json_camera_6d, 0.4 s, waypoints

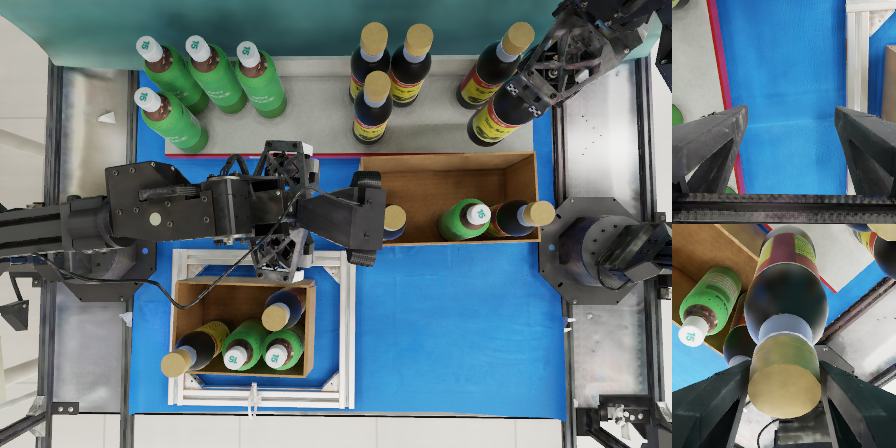R 241 -169 492, 2 6 100, 72 -69 3, 35. L -39 -15 550, 24 -1 97, -8 100 3, 48. Camera 870, -2 -6 -100
{"right": {"position": [0.241, -0.169, 0.492], "rotation": [-0.690, -0.722, 0.054, 0.724, -0.690, 0.028], "gripper": 0.035}, "left": {"position": [-0.039, -0.015, 0.550], "rotation": [0.967, 0.081, -0.240, -0.076, 0.997, 0.033], "gripper": 0.048}}

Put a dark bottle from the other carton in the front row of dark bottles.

{"right": {"position": [0.250, -0.197, 0.529], "rotation": [-0.872, -0.487, 0.048, 0.489, -0.871, 0.043], "gripper": 0.000}, "left": {"position": [-0.113, 0.123, 0.572], "rotation": [0.851, 0.510, -0.123, -0.512, 0.859, 0.016], "gripper": 0.047}}
